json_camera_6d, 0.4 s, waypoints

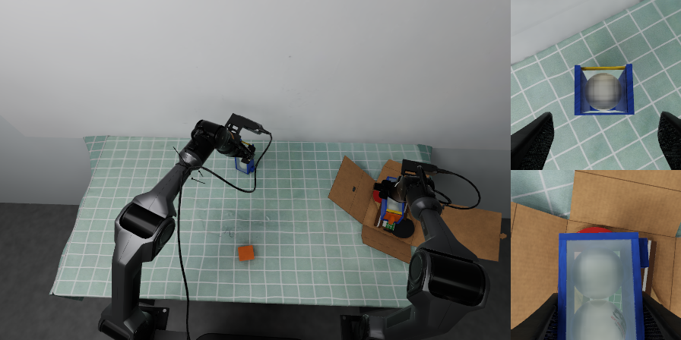R 425 72 879, 21 14 97, 95 21 -24, 52. L -52 -65 901, 23 5 97, 88 42 -23, 78. Camera 911, 0 -50 -87
{"right": {"position": [0.425, 0.072, 0.879], "rotation": [0.242, -0.966, 0.091, 0.947, 0.214, -0.240], "gripper": 0.052}, "left": {"position": [-0.052, -0.065, 0.901], "rotation": [0.422, -0.905, -0.050, 0.877, 0.421, -0.233], "gripper": 0.078}}

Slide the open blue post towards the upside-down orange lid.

{"right": {"position": [0.445, 0.065, 0.900], "rotation": [0.382, -0.924, -0.026, 0.899, 0.378, -0.221], "gripper": 0.011}, "left": {"position": [-0.052, -0.065, 0.901], "rotation": [0.421, -0.905, -0.049, 0.877, 0.421, -0.232], "gripper": 0.080}}
